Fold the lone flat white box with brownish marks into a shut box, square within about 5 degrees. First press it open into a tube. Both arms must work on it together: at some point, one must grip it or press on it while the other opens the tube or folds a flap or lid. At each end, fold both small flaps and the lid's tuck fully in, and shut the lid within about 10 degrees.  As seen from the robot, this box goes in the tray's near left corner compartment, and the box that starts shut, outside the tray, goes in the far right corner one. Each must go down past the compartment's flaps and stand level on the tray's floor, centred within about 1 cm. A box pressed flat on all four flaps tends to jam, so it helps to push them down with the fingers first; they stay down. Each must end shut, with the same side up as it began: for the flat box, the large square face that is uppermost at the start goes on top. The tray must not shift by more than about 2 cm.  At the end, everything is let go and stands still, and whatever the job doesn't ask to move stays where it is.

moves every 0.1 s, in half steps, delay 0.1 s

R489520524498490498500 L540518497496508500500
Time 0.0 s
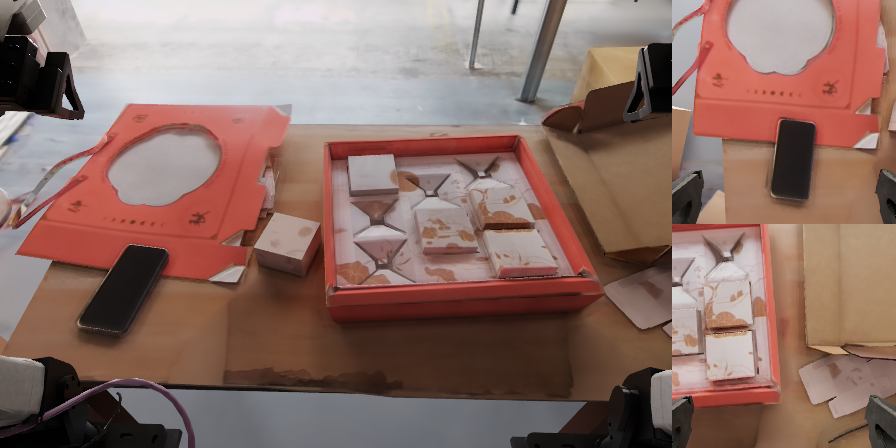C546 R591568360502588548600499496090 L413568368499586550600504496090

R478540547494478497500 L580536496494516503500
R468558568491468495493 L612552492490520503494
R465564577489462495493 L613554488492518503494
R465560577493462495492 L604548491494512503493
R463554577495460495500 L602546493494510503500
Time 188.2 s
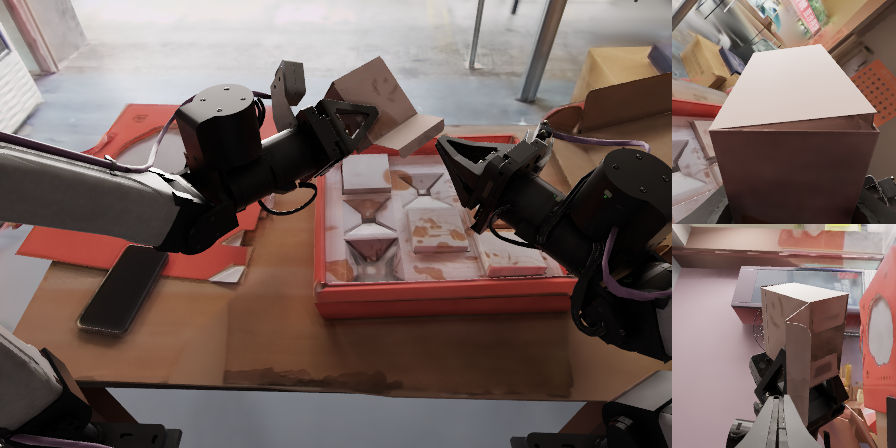C546 R529575358434486574493599512000 L508577377577502563542423451042

hold
hold
R500506502
R500506502
R500506500
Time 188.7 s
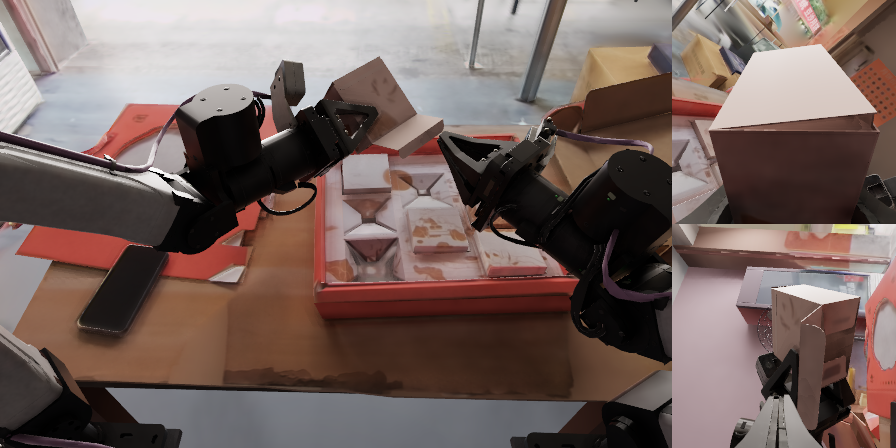C546 R529574358434485574493599514000 L508577377577502563542423451042

R500504500
hold
hold
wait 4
R485490512
R471478524
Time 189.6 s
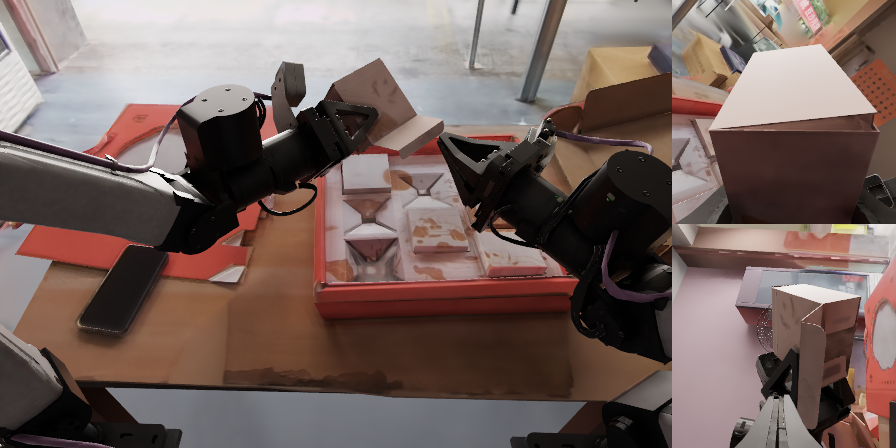C546 R529575359434485574493599513000 L508578377577502563542423452042

R460474537
R459464545
R472476538506502503500
R481488527509502505500 L504498498
R495508509509500505500 L507496491
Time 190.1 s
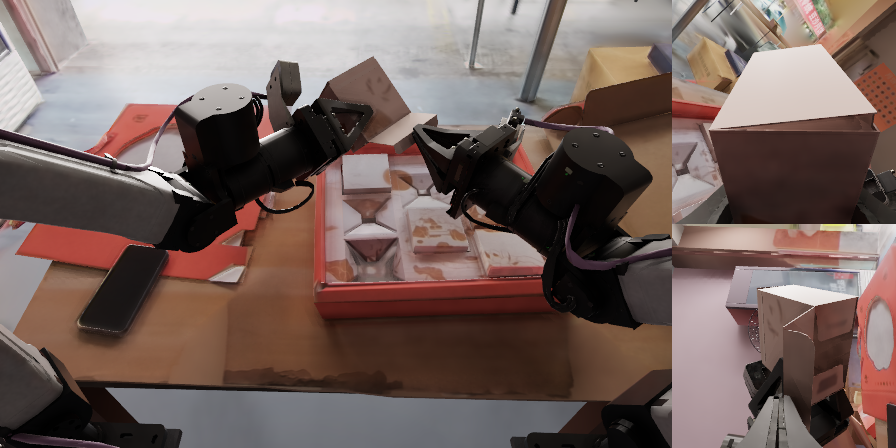C546 R522576365434489574494599510000 L506579379575503566544423454042

R502526498506500503500 L510494487502506500500
R503540496 L512492484502508498500
R500544500 L512492484502508498500
R491530509 L512492484502508498500
R488512514509498505500 L508496487500506500500
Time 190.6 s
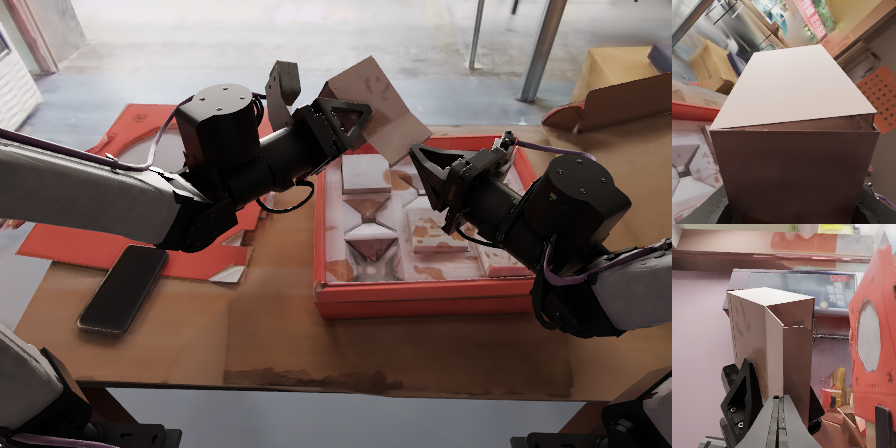C546 R522586366434492575496600507000 L508578377577502564542423452042

R484494516513498506500 L496502502
R480488519513498506500 L486502514500492500500
R474474521513498508500 L484502516500492500500
R471464528515498508500 L487502512500492500500
R473460527515500508500 L487502512500492500500
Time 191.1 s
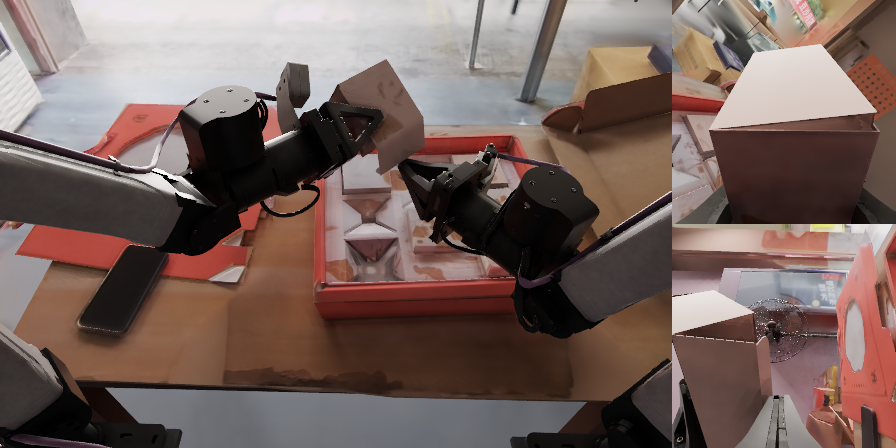C546 R519591370433492574496600507000 L510578375579502561540423450042

R477464527513500506500 L489502509498494502500
R480460521513500506500 L491504509
R482456518511500507500 L493504507
R488460514511500507500 L496506502
R489464511509500505500 L498510502
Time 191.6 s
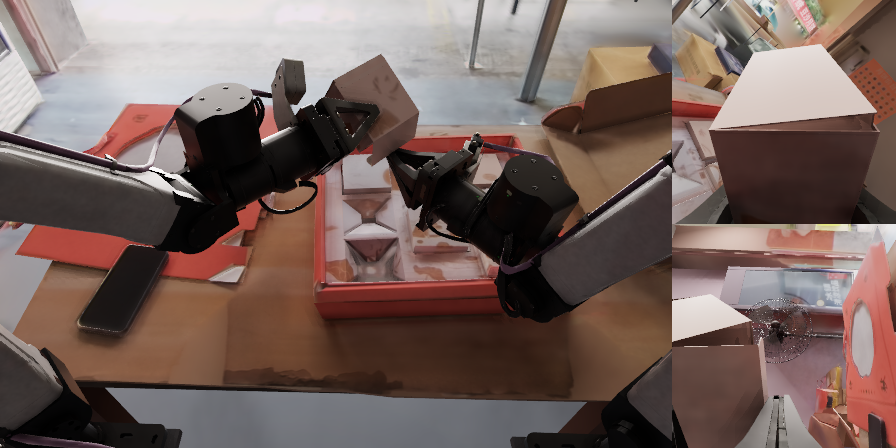C546 R516590373433491574495600508000 L509576376578500563540423450042

R493466507509500505500 L500512502
R493466507511500505500 L500512502
R495466507511502507500 L500510500
R495464507511502507500 L500508500
R498466502511500507500 L500508500
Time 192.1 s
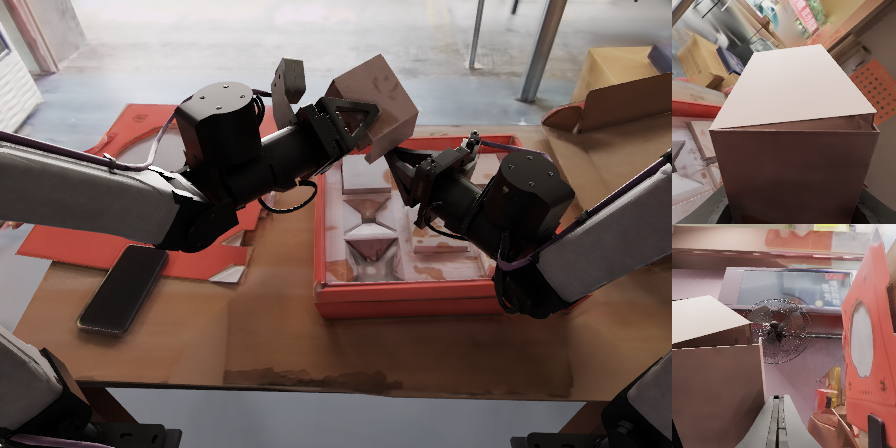C546 R515589374434491574496600508000 L509576377578501563541423451042

R501474496509500507500 L500512500
R508482487509500505500 L500516500
R514484482509500505500 L500516500
R517486478509500505500 L500516500
R521486475509500505500 L500514500
